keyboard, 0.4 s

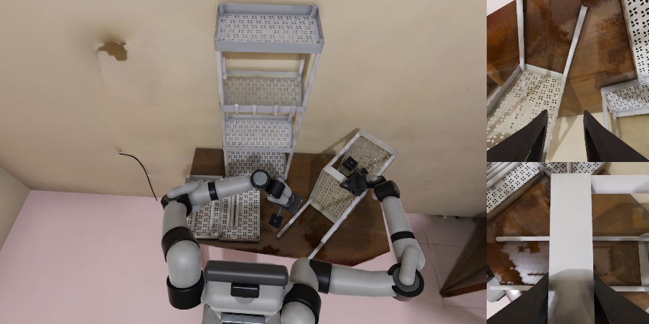R 421 1062 571, -42 82 39, 69 1 72, 35. L 187 1064 474, 27 95 19, -85 14 51, 35. Camera 1373, 1 85 53, 100 -1 0

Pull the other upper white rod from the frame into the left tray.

R> x35 L> d95 r40 s30 k1 e7 l2
